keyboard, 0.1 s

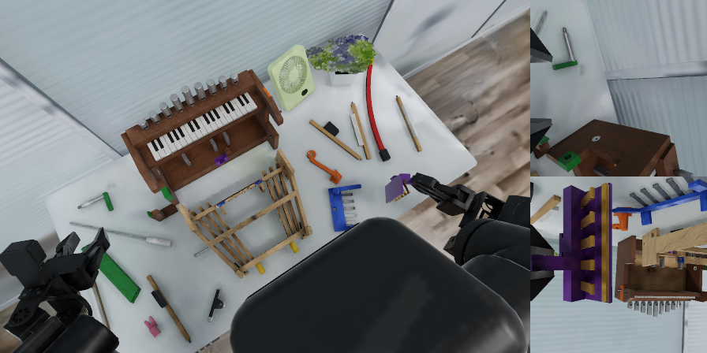R 402 722 221, -83 6 55, -8 -100 -1, 14. L -389 645 68, -13 61 78, 99 0 17, 54. Camera 848, 0 95 31, 100 0 0

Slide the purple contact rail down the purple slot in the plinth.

R> a2 r12 w5 i1 q1 l3 x14 L> d7 f4 s8 e1 x28
